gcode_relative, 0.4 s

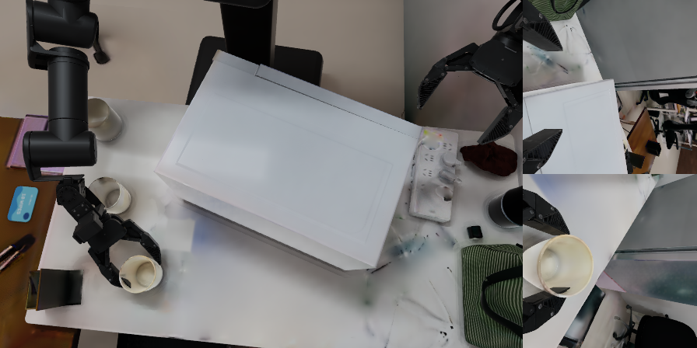R 612 -90 59, 55 66 -51, 77 -64 1, 79. L 271 432 350, 75 -31 -58, -40 -92 -2, 108. Camera 561 173 915, -27 -5 -96, -20 98 0

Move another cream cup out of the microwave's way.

T1 G91 G1 X-3.6 Y-3.4 Z9.5 A-0.1 B0.0 C-0.2 S107.6
T2 G91 G1 X-37.3 Y-22.1 Z-9.8 A-1.2 B-2.2 C-6.9 S61.7
